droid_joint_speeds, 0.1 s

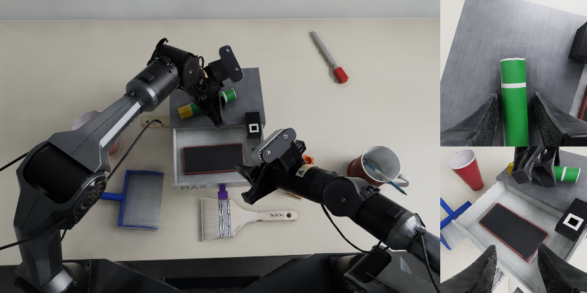R joints 37 65 -29 45 15 -42, 220 -82 188, 48 60 -64, 68 -71 -15, 45. L joints -35 122 -100 -13 56 39, 384 -18 147, 20 -32 -93, -93 -37 -7, 39. Camera -3 -2 848, 36 -3 -93, -3 -100 2

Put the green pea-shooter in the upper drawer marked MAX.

[0.13, -0.16, 0.22, -0.01, -0.53, 0.63, 0.55, 0.00, -0.01, 0.01, 0.00, -0.01, 0.00, 0.62]
